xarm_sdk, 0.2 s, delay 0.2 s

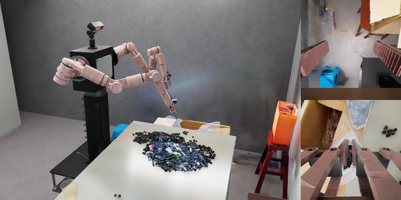R 591 -44 67, 44 15 -88, 30 -95 0, 7. L 393 441 106, 30 -1 -95, 3 -100 2, 81. Camera 1021 -1740 821, -32 88 -34, 94 34 0
right.set_servo_cartesian([591.1, -43.8, 67.1, -179.7, -27.8, 17.6])
right.set_gripper_position(77)
left.set_servo_cartesian([393.1, 441.1, 105.8, 178.8, -17.2, 1.9])
left.set_gripper_position(850)

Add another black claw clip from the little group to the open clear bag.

right.set_servo_cartesian([584.7, -37.3, 60.9, -180.1, -27.5, 17.8])
right.set_gripper_position(0)
